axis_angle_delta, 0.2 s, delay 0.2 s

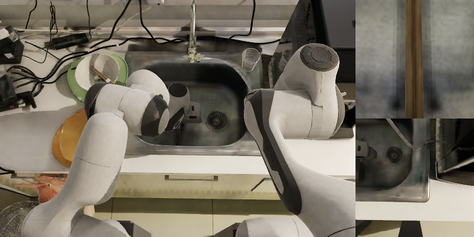R 328 -252 551, 5 -2 -100, 2 -100 3, 78. L 499 25 24, -6 0 -100, 0 -100 0, 25. Camera -27 3 1343, 38 2 -92, 2 -100 -1

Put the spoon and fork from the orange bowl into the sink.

left position: -0.8 0.8 10.3; rotation: 0.07 -0.98 0.17 1.9; gripper: 4.3
